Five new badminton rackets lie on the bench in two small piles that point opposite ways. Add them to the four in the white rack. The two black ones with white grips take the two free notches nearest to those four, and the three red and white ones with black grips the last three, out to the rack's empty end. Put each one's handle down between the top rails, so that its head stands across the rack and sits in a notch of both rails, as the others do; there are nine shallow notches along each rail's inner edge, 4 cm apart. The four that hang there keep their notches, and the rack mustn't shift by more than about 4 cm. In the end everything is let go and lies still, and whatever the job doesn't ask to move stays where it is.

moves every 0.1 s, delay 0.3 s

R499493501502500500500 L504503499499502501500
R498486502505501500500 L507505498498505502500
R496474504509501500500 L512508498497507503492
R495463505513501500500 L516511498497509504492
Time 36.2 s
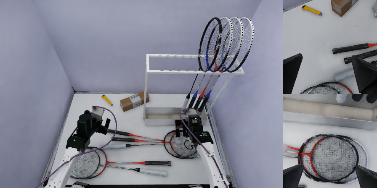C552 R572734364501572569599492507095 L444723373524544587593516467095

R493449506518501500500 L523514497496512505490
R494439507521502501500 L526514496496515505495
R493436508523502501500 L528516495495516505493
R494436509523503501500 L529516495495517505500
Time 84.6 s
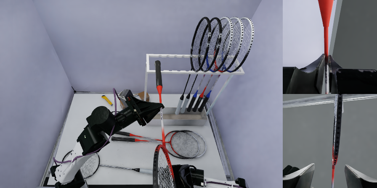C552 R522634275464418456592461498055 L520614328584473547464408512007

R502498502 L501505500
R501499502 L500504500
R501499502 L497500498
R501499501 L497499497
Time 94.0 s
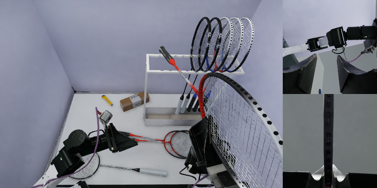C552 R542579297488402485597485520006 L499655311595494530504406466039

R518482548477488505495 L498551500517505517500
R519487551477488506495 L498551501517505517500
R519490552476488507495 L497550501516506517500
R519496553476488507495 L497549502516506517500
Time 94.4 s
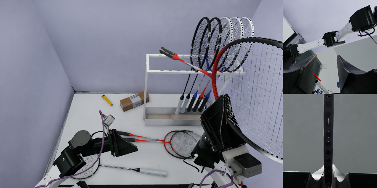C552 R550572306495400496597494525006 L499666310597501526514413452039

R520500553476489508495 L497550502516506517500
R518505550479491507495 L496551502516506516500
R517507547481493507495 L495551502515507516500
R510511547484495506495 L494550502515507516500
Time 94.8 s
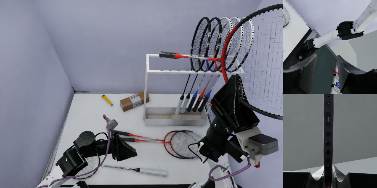C552 R559569318503401512596506528006 L498678311597510522522424438039

R505512547486496505495 L494548503515507516500
R499515548488497504495 L494549502515508516500
R496515547489498503495 L493549502515508516500
R492516545489499503495 L492549502515508516500
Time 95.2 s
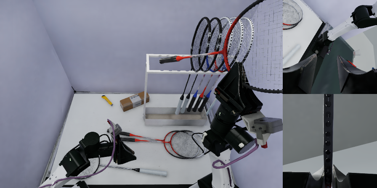C552 R564571331509404525595516527006 L497691312596519520527438427039

R490517542490499502495 L491549502515508515500
R488518539490500501495 L490548503515508515500
R488520537489500500495 L490547504514508515500
R492514524492500500495 L492534503510506512500
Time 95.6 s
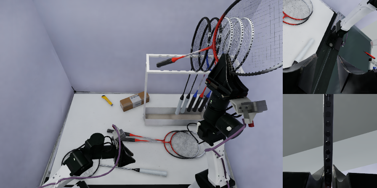C552 R561577349510408537595519523006 L495705313594529517529455415039

R490517526491501499495 L491535503510506512500
R488520528490502497495 L491539504511506513500
R490516522491501498495 L491535503508505511500
R489520526489501497495 L490537504509505512500
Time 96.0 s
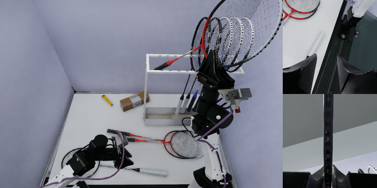C552 R558582357509410543596520521006 L494713313592535515527468409039

R488522527489502496495 L489537505510506513500
R488528530487503495495 L487543506512507514500
R487532533486503494495 L486547507513507516500
R488533531485503494495 L485549507513507516500
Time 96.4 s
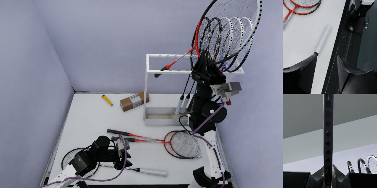C552 R555587365507414551597518517006 L492722314590541514524480405039

R490531527486503494495 L485548508513508517500
R492530524487503494495 L485547508513508517500
R492531523487503494495 L485546508514509517500
R493532522487503495495 L484548508513509517500
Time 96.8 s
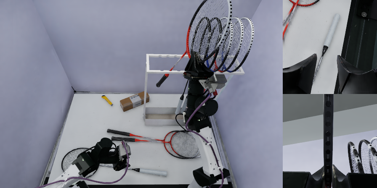C552 R551599378502423564599513511006 L489734316586550514519495402039

R495532521488504495495 L483548508513509517500
R496529519489503495495 L485544508513509516500
R497525515491503496495 L487538508512508514500
R499518511493503497495 L489531508510507511500
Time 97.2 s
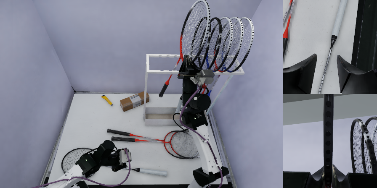C552 R548612388499435576600506507006 L484747318579560515509513401039

R500515509495502498495 L491526506507506510500
R501512508496502499495 L493522504505505508500
R502510507497502499495 L493519503503504507500
R501507505497502500495 L494518502502503506500
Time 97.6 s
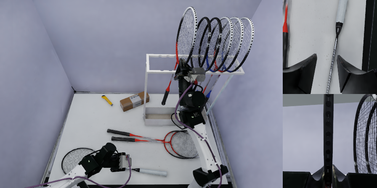C552 R546619393497441581600502505006 L482755319574565516501522403039

R502505504 L494517501501503506500
R502504503498502500495 L494517500500502506500
R503503503 L493517499499502506500
R503503503499502500495 L493518498499501506500
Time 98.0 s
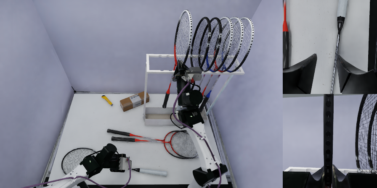C552 R545623395496445583600500505006 L481758320572567517497527404039

R503502503 L493517498498501505500
R504501502 L494515498498501505500
R504499501 L496511498498501504500
R504499500 L497509499498500503500
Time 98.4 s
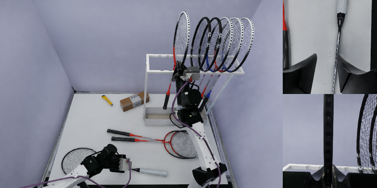C552 R545625397495447584600499505006 L479760320570569517495528404039

R504499500 L497509499498500503500
R504499501 L497509498498500503500
R504499501 L497509498498500503500
R504499500 L497506498
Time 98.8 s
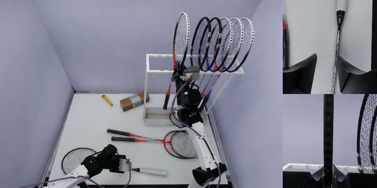C552 R545625397495447584600499505006 L479761321570570517495528404039

R504499500 L498503499
R503499500 L499501499
R503500500
R502500500
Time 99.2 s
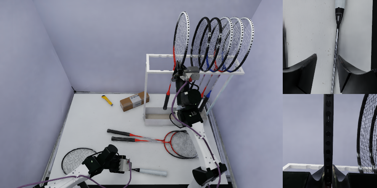C552 R545625397496447584600499504006 L479763320568571516494527404039

hold
hold
hold
hold
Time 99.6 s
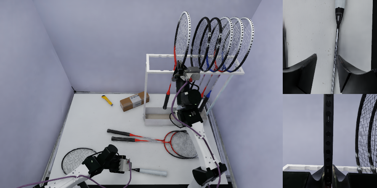C552 R546625397497446584600500503006 L479763320568571516494527404039

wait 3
R502501500 L501505498497501502500
R503501500500501500495 L503510498495502504500
R504502500500502500495 L506518498491503508500
R505502500 L510521498490504509500
R507503500499503500495 L512520500490504509500
R507504500499504500495 L513517500492504507500
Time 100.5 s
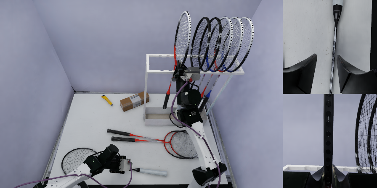C552 R546625397498445584600500503006 L478767320564576511492521403039

R507504500499504499495 L513512500493504505500
R506505501498503499495 L511509500495503504500
R505505501498502500495 L510506501496503502500
R504506501498502500495 L509504501497502501500
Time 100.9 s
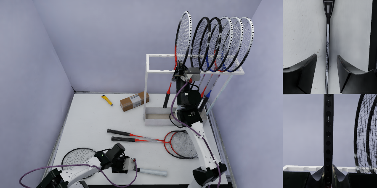C552 R547625397499444583600500502006 L478777319553585501489508401039

R504507501 L509503501497502501500
R503507502497502500495 L509499502
R503508502497502500495 L510498502499502499500
R502509502497501499495 L509499502499502499500
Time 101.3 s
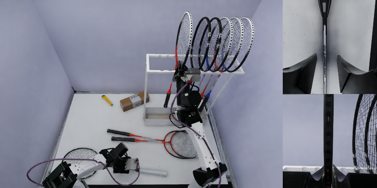C552 R547625396499443582600500501006 L478781318548588496488502401039

R502510502497501499495 L509500502498502500500
R501511503497501499495 L509499502499502499489
R500511504497501499495 L508498501499502499489
R500510504496501499495 L506498499499502498484
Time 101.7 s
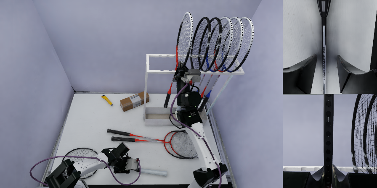C552 R548625396500443582600500500006 L479783319546588494488500401039

R500510504496500499495 L506498498499502499490
R499510505496500499495 L506498498499502499493
R499510505496500499495 L505498498
R499510505496500499495 L505498498
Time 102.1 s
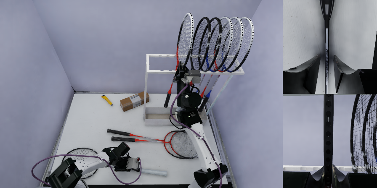C552 R548626396501442582600500500006 L480783319546588494488500401020

R499510505496500499495 L504498498
R499509505496500499524 L504498498499501499493
R499509505496500499524 L503498499499501499493
R498508505496500499520 L502498499499500499495
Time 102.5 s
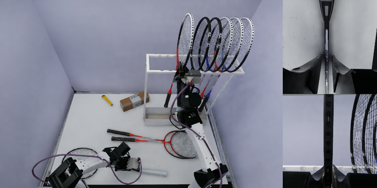C552 R548626396501443582600500499006 L480783319546588494487500401019

R498507504497500500500
R498507504497500500500
R499506504
R499506504 L500499501500500499488
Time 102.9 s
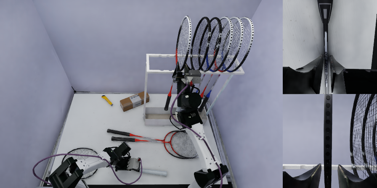C552 R548626396501443582600500499029 L481782319547588492486499401013

R499505504 L500499501501500499488
R499505504 L500499501501500499494
R499505503 L500499501501500499494
R499505503 L500499501501500499494
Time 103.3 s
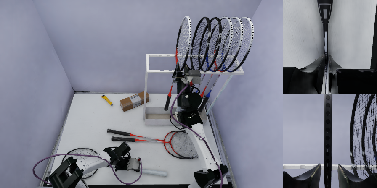C552 R548626396501443582600500499029 L481782319547588492486498401007

R498504503
R498503503
R498503502
R498502502
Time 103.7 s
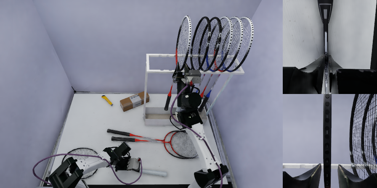C552 R549627396501444583600500499029 L481782319547588492486498401007

R498502502
R498502502
R498501502
R498501502
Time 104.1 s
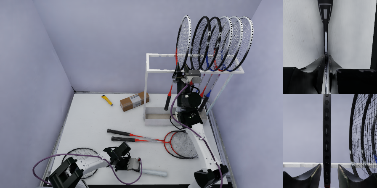C552 R549627396501445583600500499029 L481782319547588492486499401007

R498501501
R498501501
R498501501
R498501501
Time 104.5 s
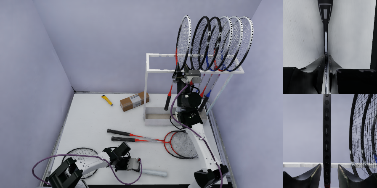C552 R549627396501445583600500499029 L481782319547588492486499401007

R498501501
hold
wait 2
R500498499
R500497498
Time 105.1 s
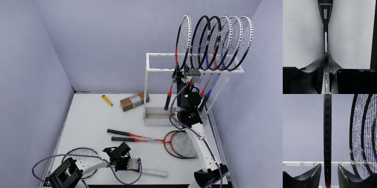C552 R548628397501446584600501499029 L481782318547588492486499401007

R500496497
R500496497
R500497497 L498495498499499502494
R501497496 L494491495497499503494
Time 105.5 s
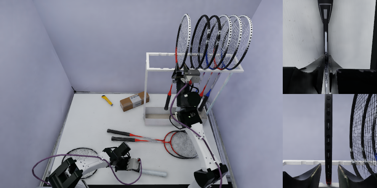C552 R548628397501446584600500499029 L481782319547588492486499401007

R501497495 L493481493496499504494
R501497493 L491472492496499505494
R501497491 L492461493496500505494
R502496489 L491455493496499505494
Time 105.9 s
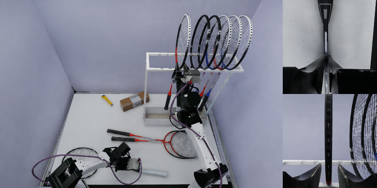C552 R548628397501446584600500499029 L481781318547588492486499401007

R503496486 L494454494496500503494
R503495485501499500500 L498455495496501501494
R503494486 L497468494495501502494
R503493478502499500500 L501470498495501500494
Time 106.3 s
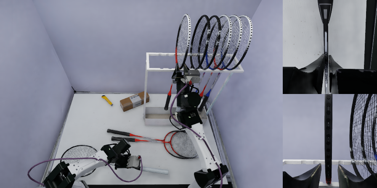C552 R548629396501446584600500499029 L482768320549587494486501401007

R503491469503498500500 L505469501495500498494
R503490470503498500500 L503475501495499498494
R503486466504497501500 L508472505495498496494
R504477459507497503500 L509473505493498496494
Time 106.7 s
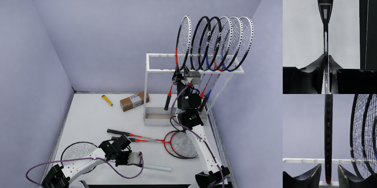C552 R548630393500447585600499500029 L485758321553585493484501401007

R505476460508497503500 L507479503493498498494
R506467452511497504500 L511476505493497496494
R509458445516497505500 L512476504492496496494
R510456448516497505500 L509482503491496498494
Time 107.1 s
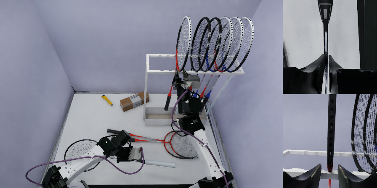C552 R547635390496453588600497502029 L490748324561579493484504401007

R512450441520497505507 L513477505491495495494
R514449449520499505507 L506488501491496498494
R510451445521498504500 L510482503491495496494
R510452452520498505500 L507487502492496498494
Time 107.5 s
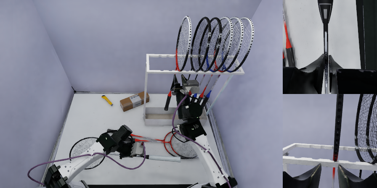C552 R546635384494453588600496505031 L495740326567574493485504401007

R509452446522498504507 L512479506491495496494
R510450439525497504507 L516473507490495494494
R511451443524498505510 L513480506491495495494
R514450449522498506507 L506489502492496498494
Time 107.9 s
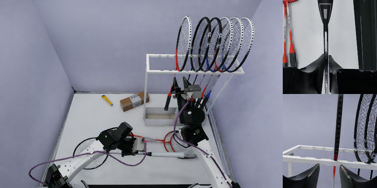C552 R545635378491449586600494507040 L500733327572569492488501401007

R514448446524498505500 L508487502491496497494
R510453441525497504500 L515476507491495494494
R507455434528496502507 L521465510490494490494
R510452439526497504507 L516473509491494492494
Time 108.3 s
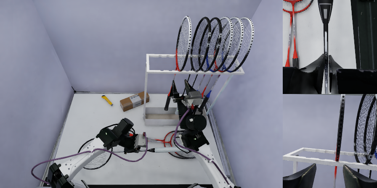C552 R544632373490444582600493507049 L503729328576565491489499401007

R515451448524498505500 L509486505492496496494
R515452446524498505500 L512484507491495495494
R511458441525497504500 L517474509490494492494
R509461433527496503500 L523462512489493489494
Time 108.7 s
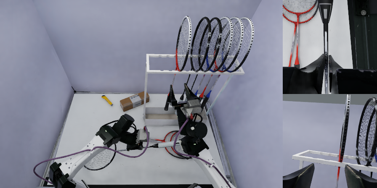C552 R542631366486437577599489510055 L508720330582557491492495400007

R513459439526497504500 L518469510492495491494
R516457438527498505500 L518467510490494490494
R516458436528498505500 L517467509488494490494
R512464432529497504500 L519461509486492489494
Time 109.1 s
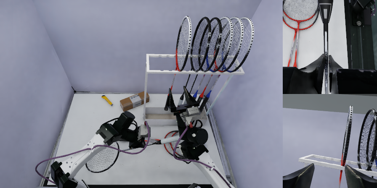C552 R539631359480432570598485512055 L513712331586549491496490401007

R513465429530497503500 L520455510485492488494
R519463439526498505500 L514467508488493491494
R521463438527499506500 L513466506486493492494
R520466437527499506500 L512465504484492492494
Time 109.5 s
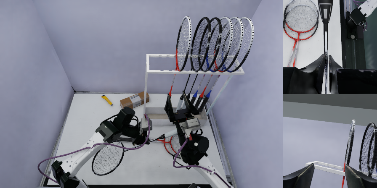C552 R535629350475424561597480514055 L517702332591540492499481402007

R516472433528498505500 L511457503481491491494
R516473432528498505500 L510451501480490489494
R520472431529498506500 L508451498478490489494
R522473431529499507500 L507452497477490490494
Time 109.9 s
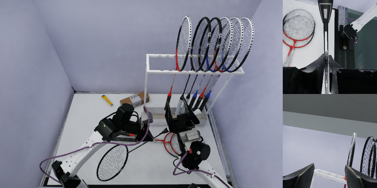C552 R533628341471418549596475514055 L520691332595531493503470405007

R523475432529499507500 L504451494476490490494
R523477432529499508500 L502448493476489490494
R524479434528499508500 L500448493475489490494
R524481435528499508500 L498448491475488489494
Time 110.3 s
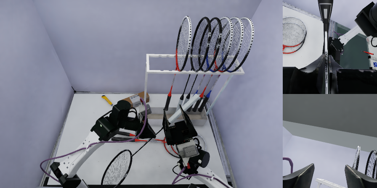C552 R529628328465412532594468514055 L521676330598520497507449414007

R526483436527500509500 L497446490475487488494
R527484437527500509500 L496445489474487488494
R527486439526500510500 L493440488475487487494
R528487441526500510500 L490436487475486485494
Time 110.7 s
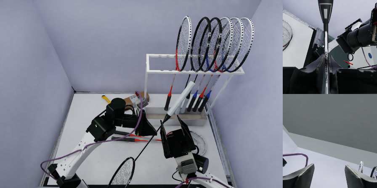C552 R525628317461410517592463512055 L521666328599513500509433427007

R528489442525500511500 L489438487475486484494
R528490443525500511500 L489440488474486484494
R528491443525500511500 L490441491475485483494
R529491445524500512500 L490442495475485482494
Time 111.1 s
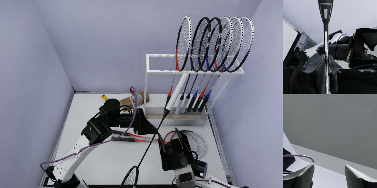C552 R522630305458409500591458509055 L520652323600505507508417445007

R529493447524500512500 L491446498474485482494
R529494448523499513500 L491447500474484481494
R529496450523499513500 L492447503475484479494
R527497452522499513500 L493450505476484479494
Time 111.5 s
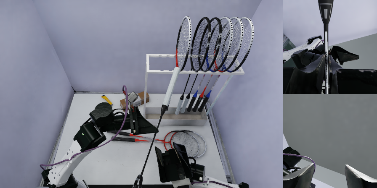C552 R520632293457411482590456505055 L518639319599496516502406466007

R529494463517500513500 L494461509482486483494
R529493467515500513500 L494462511484486483494
R528493471513500512500 L497466513485486483494
R527494472512500512500 L500469513486487484494
